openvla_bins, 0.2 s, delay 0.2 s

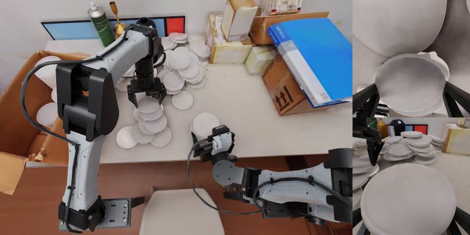R 100 47 557, -30 -74 60, 95 -28 13, 88. L -107 -55 627, -5 68 74, 97 -15 20, 84. Camera 590, 1 -40 -92

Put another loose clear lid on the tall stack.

128 128 128 128 128 128 197 152 134 107 141 127 125 190
